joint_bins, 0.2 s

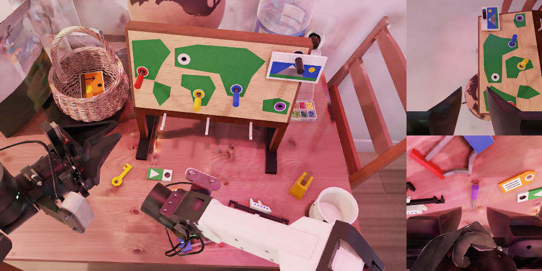R joints 59 111 81 -50 30 80, 274 -12 80, 49 -13 -86, 38 92 8, 36. L joints -21 50 57 -10 22 88, 277 128 400, 72 -69 -6, -9 0 -100, 29. Camera 0 4 849, 52 -3 -85, -1 -100 3

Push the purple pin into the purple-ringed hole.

129 134 132 127 131 132 109 128 128 128 128 128 128 88
